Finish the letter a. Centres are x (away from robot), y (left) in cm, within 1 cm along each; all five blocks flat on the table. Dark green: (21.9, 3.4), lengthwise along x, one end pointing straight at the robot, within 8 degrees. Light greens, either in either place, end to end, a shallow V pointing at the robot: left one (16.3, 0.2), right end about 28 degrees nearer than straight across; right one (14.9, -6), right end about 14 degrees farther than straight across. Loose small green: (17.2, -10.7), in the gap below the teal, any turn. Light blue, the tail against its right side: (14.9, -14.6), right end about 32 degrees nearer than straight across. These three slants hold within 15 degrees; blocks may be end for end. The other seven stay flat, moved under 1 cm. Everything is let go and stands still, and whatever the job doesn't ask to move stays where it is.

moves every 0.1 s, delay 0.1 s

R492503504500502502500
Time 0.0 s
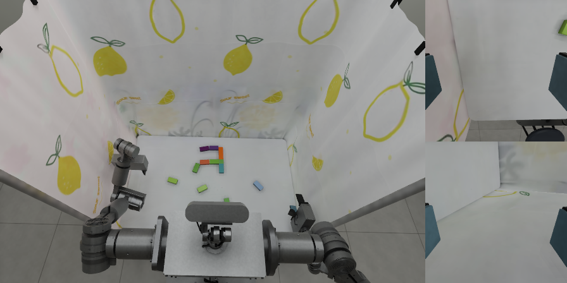C560 R607800336502537593510408537082e653759236 L404800373500600499600500496082e398773331

R486506508500505503500
R471512515498510507500
R459516521497515510500
R448515528497516512500
R445515531497518514500e422555558
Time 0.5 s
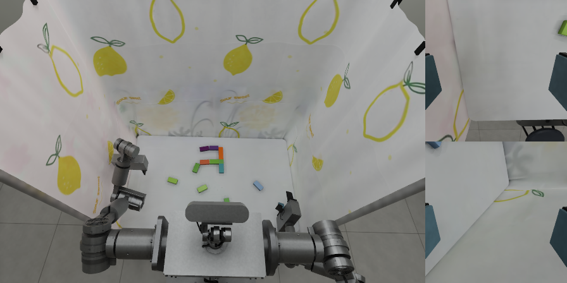C560 R591808344516544588532413537082e634779252 L404800373500600499600500496082e398773331

R444514531494521516500
R444514529491523518500
R445512525487523520467
R446511521484523521467e417495551
R445510511483521523481e434487546
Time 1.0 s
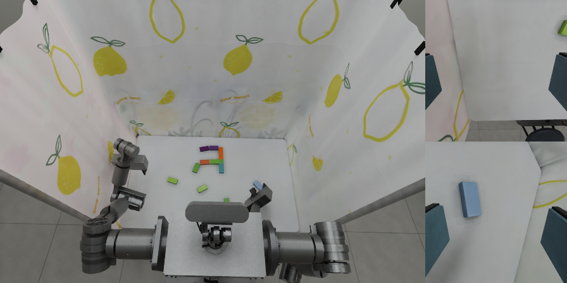C560 R562817358531569566573438531054e591792275 L404800373500600499600500496082e398773331

R447508503483518524495
R445513489483513526500
R443515480485510526500
R449517474488507522500e497497507
R456516476493504518500
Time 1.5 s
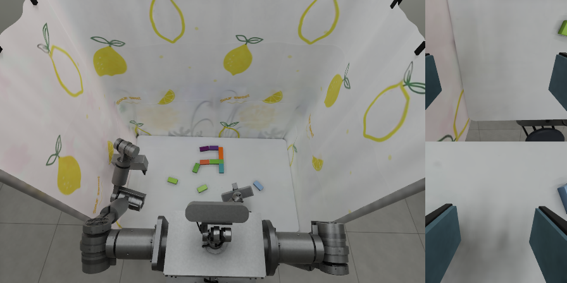C560 R532824352505592538597487521051e570787286 L404800373500600499600500496082e398773331

R470513481496502512500
R481510485497501507500e507503500
R492506493498501503500e508502506
R502502500
R502500500
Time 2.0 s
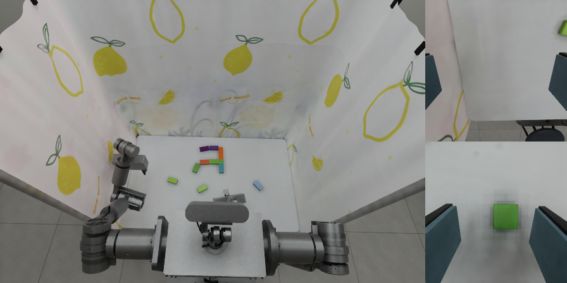C560 R522829346493594534598501519051e572788285 L404800373500600499600500496082e398773331

hold
R502501500
R502501500
hold
R504511501500500500495
R507521503500499500495
R507525502e521505508
R505525501e521504511
R504517502
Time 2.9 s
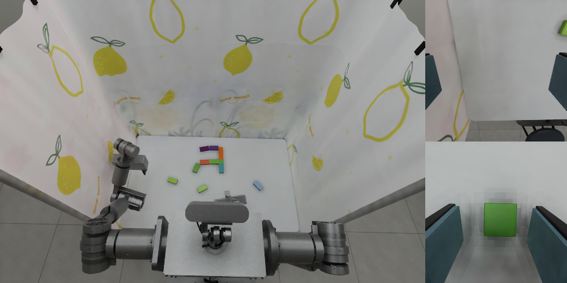C560 R524838347492594534598501519047e577789286 L404800373500600499600500496082e398773331

R502510500
R500504500500500500473
R500502500500500500473e509499513
R500501500500500500487e509499513
R502500502501499499494
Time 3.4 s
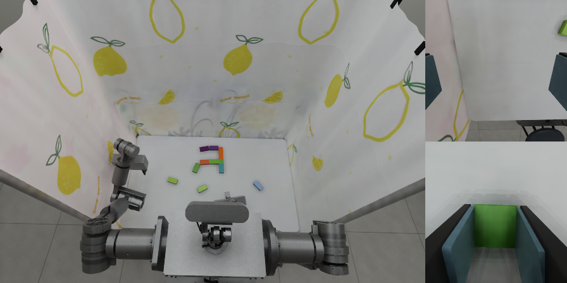C560 R524841347493594534598501520027e581790289 L404800373500600499600500496082e398773331

R501500500500500500494
R500500500500500500494
R500500500500500500504
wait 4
R500490500
R500480500
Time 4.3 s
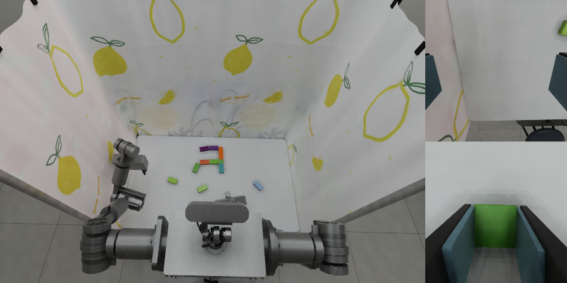C560 R525840346493594533598500519026e581789292 L404800373500600499600500496082e398773331

R496480511500502501500
R492484521500505501500e493490527
R487489540501509501500e487482540
R483492556501512501500
R481495560500513502500
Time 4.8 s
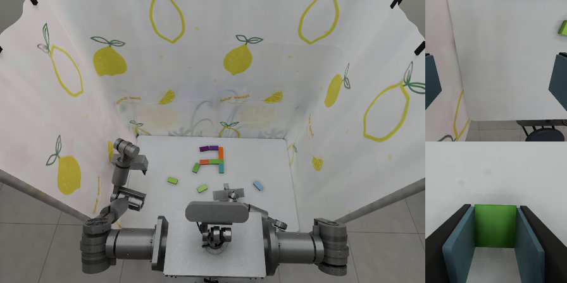C560 R521833362496594534600501507026e576782305 L404800373500600499600500496082e398773331

R480498559500513502500
R486503544501510501500e490462545
R494505533502506500500
R498504516
R501498506
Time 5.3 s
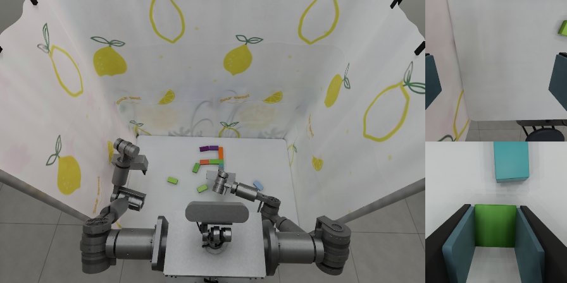C560 R515835383499594535600504491026e568767321 L404800373500600499600500496082e398773331

hold
hold
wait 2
R500507502
R500515503
R502513503
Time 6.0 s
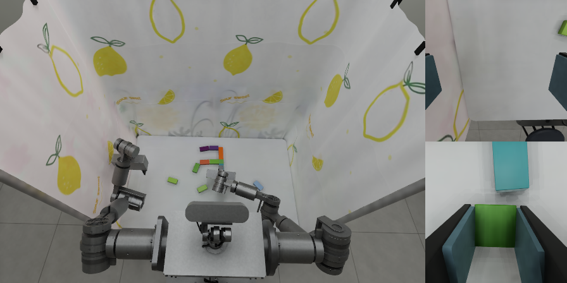C560 R515838383499594535600505491026e568766323 L404800373500600499600500496082e398773331

R504509504
R503506503e503495507
R502504501e504494509
R502502502
hold
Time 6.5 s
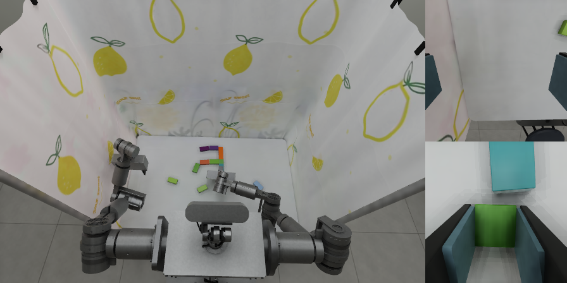C560 R515840384498594535600505492026e568765324 L404800373500600499600500496082e398773331

hold
hold
R501499500500500500514
R501499500500500500513
R500490500500500500506
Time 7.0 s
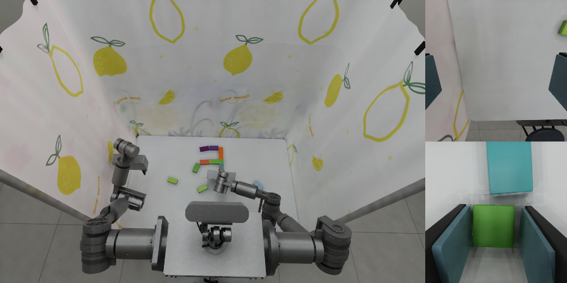C560 R515840384499594535600505492039e569764325 L404800373500600499600500496082e398773331

R500480500
R505481500500506501510e511492513
R511485499499513503510e513493512
R522487498498523504500
R528489494497531507500
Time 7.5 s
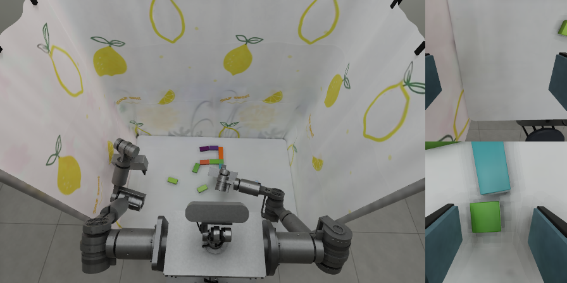C560 R520832383502594533595508470049e574764328 L404800373500600499600500496082e398773331

R532491492497536508500
R535493492496539508500
R535494492496539509500
R536495492496540509500
R536497491496540509500
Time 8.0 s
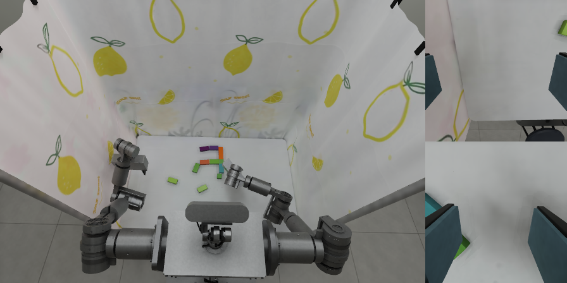C560 R539828378507597522548516414049e584769326 L404800373500600499600500496082e398773331

R535498492496540509500e523511495
R536500492496540508500e523511494
R537500492496539508500
R536501491496540509500
R536502492496540509500
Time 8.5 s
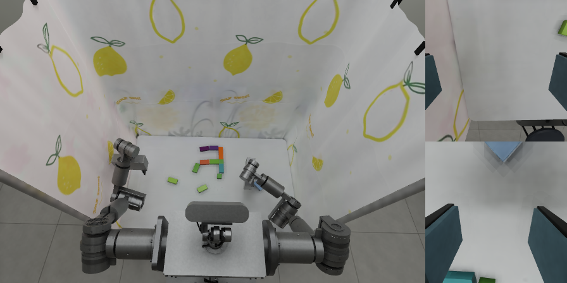C560 R557828373503599510472511405049e595776321 L404800373500600499600500496082e398773331

R533503492496537508500
R531504493497535507500
R523505495498525505500
R516505496498516504500
R508502498499508502500
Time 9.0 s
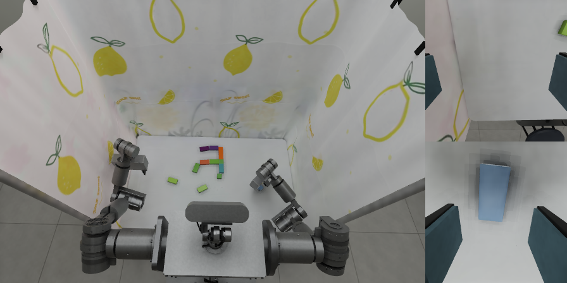C560 R570830369495600505426500433049e601781315 L404800373500600499600500496082e398773331

R503500499
hold
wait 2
R501510500
R500520500
R501525498
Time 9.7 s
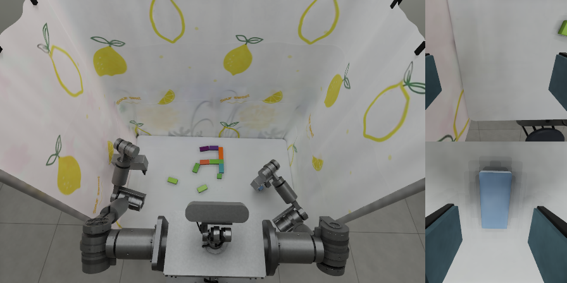C560 R571834369495600506424500435049e602782313 L404800373500600499600500496082e398773331

R501525499
R501517499
R500509499
R500505500500500500471
R501502500500500500471
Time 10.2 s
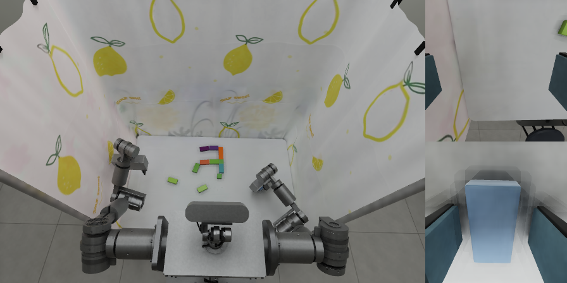C560 R571842369495600505424500435036e602784311 L404800373500600499600500496082e398773331

R500500500500500500485
R500500500500500500493
R500500500500500500494
R500500500500500500494
R500490500500500500504
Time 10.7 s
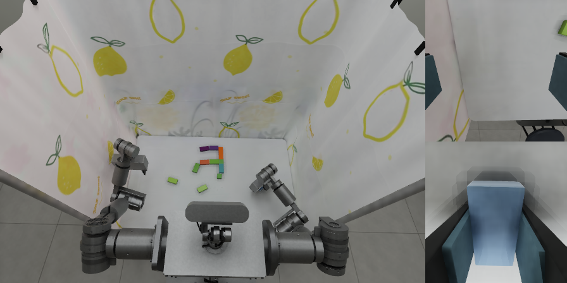C560 R571842369495600505424500435027e602784311 L404800373500600499600500496082e398773331

R501480500
R490482502500498500500
R481487503500496500500
R464490505501493500500
R451493507501491500500
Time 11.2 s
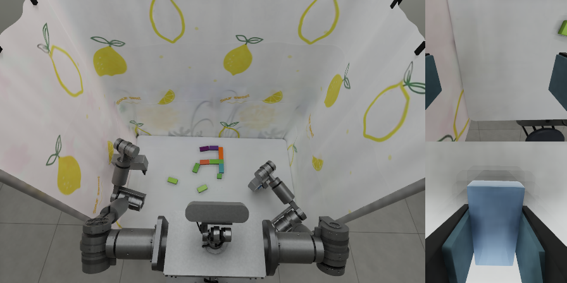C560 R564835370496600505428500431027e596780315 L404800373500600499600500496082e398773331

R441495508500489500500
R437497509500487500500
R440500508500488500500
R445502507500489500500
R460504505500492500500e475477513
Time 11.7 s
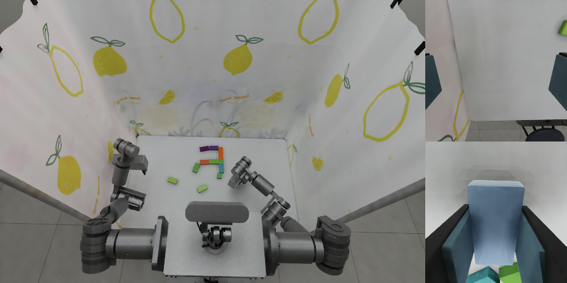C560 R533835375495600503444500417027e579771323 L404800373500600499600500496082e398773331

R474506503500495500500e485482510
R490504503
R497500501
hold
hold
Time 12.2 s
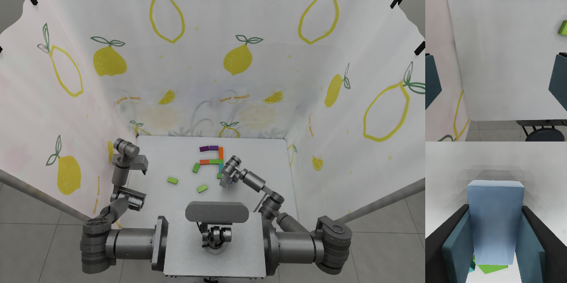C560 R526837375494600503448499415027e572765326 L404800373500600499600500496082e398773331

R500501503
R502503506
R502506504
R500509501
R498510500e503496505
R496509501e501493506
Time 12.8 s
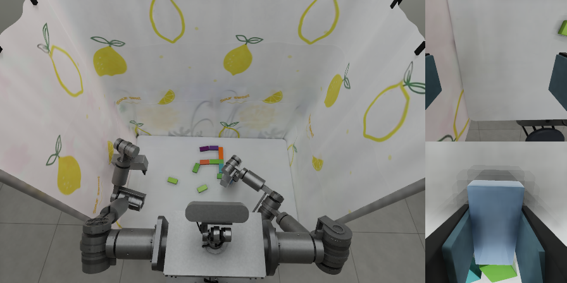C560 R525841376493600502448498414027e571764327 L404800373500600499600500496082e398773331

R500506503
R499503501
hold
hold
hold
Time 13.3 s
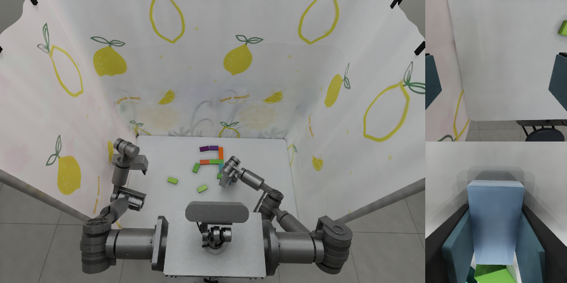C560 R526842378494600503448500415027e571762328 L404800373500600499600500496082e398773331

hold
R500500500500500500514 L509503503501501500500
R500500500500499500513 L517506505
R500490500500500500505 L532511509502503499500
R500480501 L544515513504505499500
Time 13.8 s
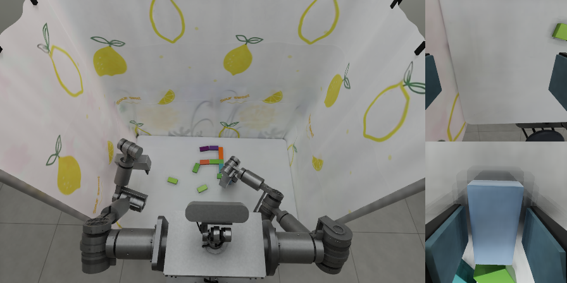C560 R525841377495600503448500414040e573762329 L412803376500600502600500494082e402774331

R506469505e520493514 L551518515504506499500
R515462508e527491518 L555520516505506499500
R531467517 L555521517505506499500
R539475522 L555522517505507499500e517499502
R544484523 L554522518505507499467e514496504
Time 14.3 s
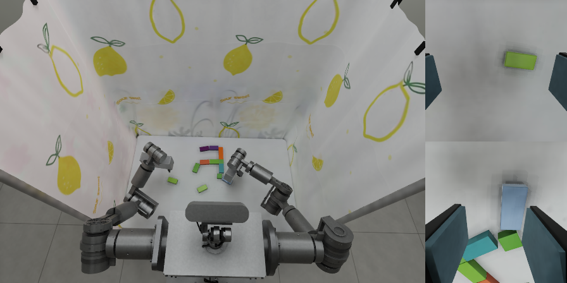C560 R537825383495600503448500415040e583759335 L441813385503599512598499483082e415775330

R543489522 L553522518505507500467
R532493516 L554522518505506499482
R522495511 L554522518505506499495
R510498505 L550520517505506500500e517485512
R503499502 L547518516504506499500e515482514
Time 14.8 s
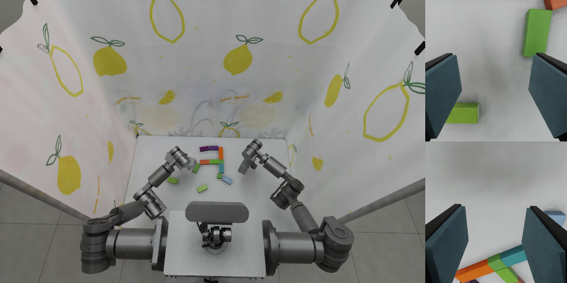C560 R552821390495600503448500415040e593757338 L471825394508598520596498471050e425772332

L532513513503505500500
L522507508503503500500
L511503503
L502501500e498496505
Le496496505
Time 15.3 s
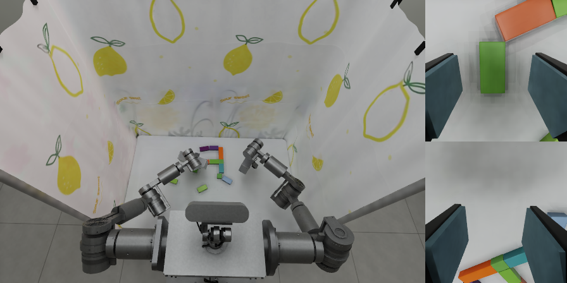C560 R552821390495600503448500415040e594757338 L481830397509597523594499466050e431767335

L499499502
L500499501
hold
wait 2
L500510499
L499521499
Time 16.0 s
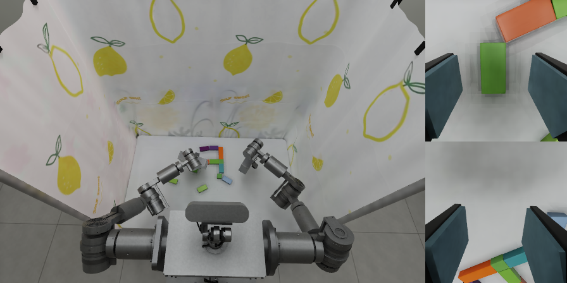C560 R552821390495600503448500415040e594757338 L481831398510597524594499466050e430767336

L498526498
L499525498
L500517499e499499502
L500510500e498497504
L499504501500500501470
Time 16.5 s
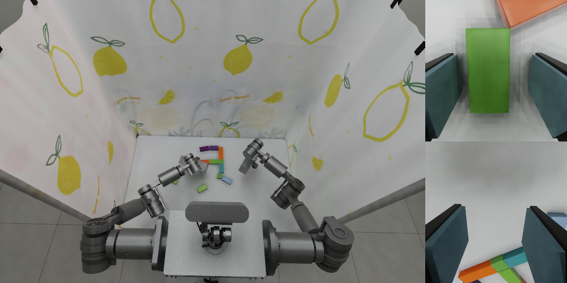C560 R552821390495600503448500415040e594757338 L481841397509597524594499466050e430768335

L499501500500500500470
L500500500500500500484
L500500500500500500493
L499500500500500500493
L500500500500500500493
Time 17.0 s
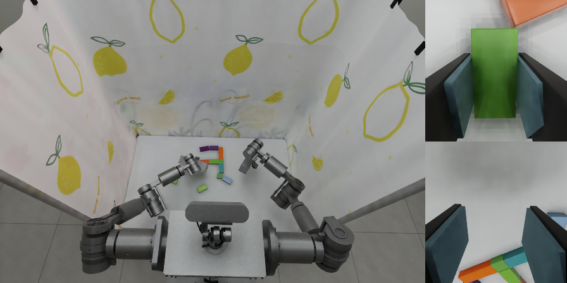C560 R552821390495600503448500415040e594757338 L480841397509597524594500466027e430767335

hold
hold
L500498500500496500490
L500496500500493500490
L501496500500488500504
L502498499500484500500
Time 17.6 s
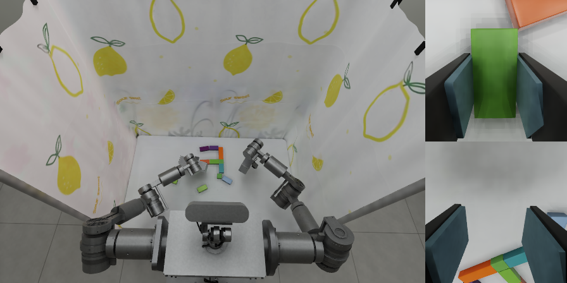C560 R552821390495600503448500415040e594757338 L480840397506597524597500477027e431767335

L502501499500486500490
L502503499500488500490
L501503499500492500504
L501503500500496500500
L500502500500498500490e499496504
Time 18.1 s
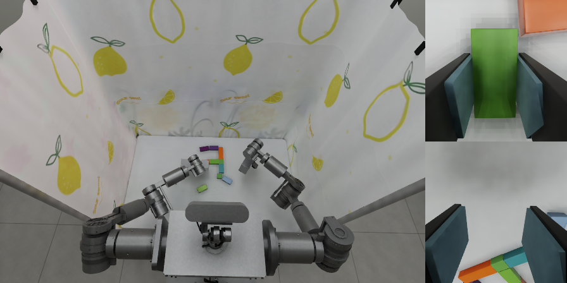C560 R552821390495600503448500415040e594757338 L481842397501597525600500496027e435766334

Le498497504
L499500501500500500504
hold
L500500501500500500490
hold
